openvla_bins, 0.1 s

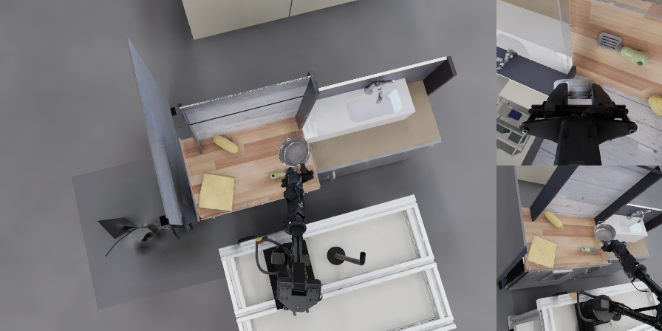R 150 17 1400, 10 -63 77, -88 30 36, 36. Camera 1502, 0 -14 -99

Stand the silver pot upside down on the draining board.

134 128 128 138 148 111 0
